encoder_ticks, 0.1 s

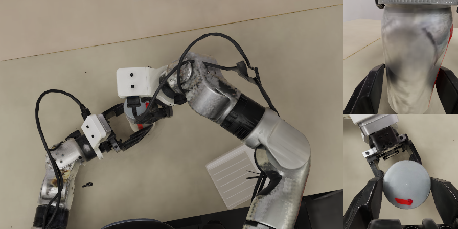R joints -89 -47 59 11 41 45 62, 321 -18 141, 0 58 -82, 100 -4 -3, 50. L joints -28 17 -13 16 -19 -1 -50, 321 -17 74, 40 -92 -3, -92 -40 0, 50. Camera 56 -38 981, 28 -4 -96, -14 -99 0
1030,1509,2723,2175,2518,2558,2756,50,1731,2240,1902,2226,1835,2037,1475,50

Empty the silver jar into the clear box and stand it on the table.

1014,1553,2753,2299,2444,2367,2897,9,1628,2244,1909,2406,1798,1963,1309,8
